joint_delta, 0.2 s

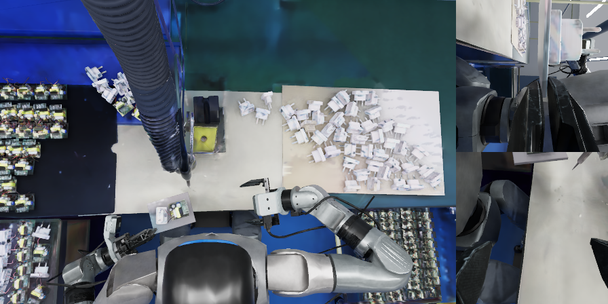R joints 7 -91 23 -39 37 -6 43, 114 -90 117, -9 79 -61, 99 11 0, 82. L joints 47 40 17 -9 -61 56 -83, 44 146 84, 46 -89 1, 2 2 100, 3. Camera 151 9 851, 13 -7 -99, -1 -100 7

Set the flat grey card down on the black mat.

R500500500501500500500501 L513492535603482458453497
